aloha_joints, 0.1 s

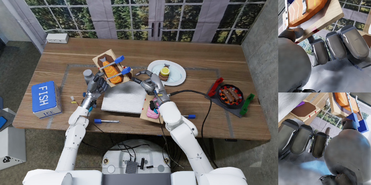R joints -67 -21 -20 -148 9 -51 -12, 491 1 284, 37 90 -22, -77 43 47, 33, tips -57 -138 237, -56 -181 236, -25 -143 134, -4 -144 128, 9 -151 122. L joints 64 15 3 -90 -57 -4 -30, 544 160 255, 14 -71 69, 81 -32 -49, 8, tips -75 150 218, -74 165 219, -40 140 131, -21 144 128, -4 149 121. Camera -2 -2 986, 50 -2 -86, -1 -100 1
[1.124, 0.254, 0.057, -1.572, -0.987, -0.067, -0.522, 0.08, -0.075, 0.150, 0.218, -0.074, 0.165, 0.219, -0.040, 0.140, 0.131, -0.021, 0.144, 0.128, -0.004, 0.149, 0.121, -1.172, -0.364, -0.345, -2.575, 0.149, -0.889, -0.214, 0.35, -0.057, -0.138, 0.237, -0.056, -0.181, 0.236, -0.025, -0.143, 0.134, -0.004, -0.144, 0.128, 0.009, -0.151, 0.122]

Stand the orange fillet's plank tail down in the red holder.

[1.124, 0.254, 0.057, -1.572, -0.987, -0.067, -0.522, 0.00, -0.075, 0.150, 0.218, -0.074, 0.164, 0.218, -0.040, 0.140, 0.131, -0.021, 0.144, 0.128, -0.004, 0.149, 0.121, -1.191, -0.349, -0.426, -2.517, 0.105, -0.798, -0.270, 0.38, -0.057, -0.138, 0.237, -0.055, -0.181, 0.236, -0.025, -0.143, 0.134, -0.004, -0.144, 0.128, 0.009, -0.151, 0.122]
